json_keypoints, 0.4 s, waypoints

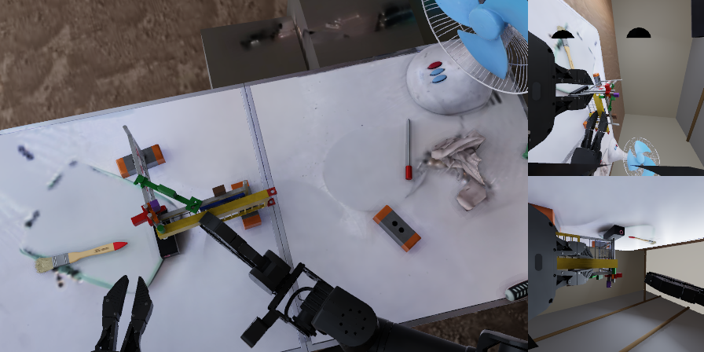R 432 32 113, 85 52 3, -3 -1 100, 27. L 358 189 152, 89 -39 -24, -41 -91 -2, 21. Camera 150 21 1112, 32 -11 -94, -33 -94 0
{"right": {"points": [330.4, -30.9, 109.0, 433.1, 32.3, 89.5, 431.7, 31.8, 136.0]}, "left": {"points": [250.6, 235.2, 180.4, 349.3, 169.9, 151.7, 365.8, 207.3, 152.6]}}

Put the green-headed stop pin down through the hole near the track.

{"right": {"points": [331.9, -75.3, 109.5, 435.2, -13.2, 91.4, 433.8, -13.5, 135.1]}, "left": {"points": [250.5, 235.2, 180.0, 349.0, 169.5, 151.6, 365.8, 207.2, 152.6]}}
